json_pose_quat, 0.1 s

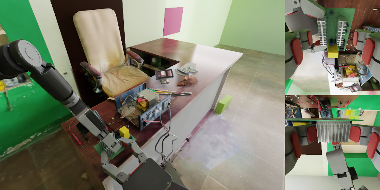R 425 131 107, 70 71 -1, -71 70 2, 60. L 439 149 147, 22 -21 -95, 72 69 1, 105. Base. Camera 73 2 636, 82 0 -58, 0 -100 0
{"right": {"position": [0.425, 0.131, 0.107], "rotation": [0.647, -0.267, 0.657, 0.280], "gripper": 0.060}, "left": {"position": [0.439, 0.149, 0.147], "rotation": [0.146, 0.389, 0.908, -0.055], "gripper": 0.105}, "base": [0.000, 0.000, 0.000]}

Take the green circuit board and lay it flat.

{"right": {"position": [0.425, 0.130, 0.107], "rotation": [0.646, -0.267, 0.658, 0.280], "gripper": 0.004}, "left": {"position": [0.439, 0.147, 0.140], "rotation": [0.144, 0.391, 0.907, -0.054]}}
